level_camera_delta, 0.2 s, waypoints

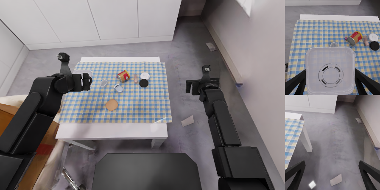R 285 527 387, 7 54 84, 99 -14 0, 99. L -268 448 334, 9 73 68, 100 -8 -5, 85. Base. Camera 647, 0 87 50, 100 0 0

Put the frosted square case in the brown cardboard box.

R500500500500500500501 L459472469505508505493
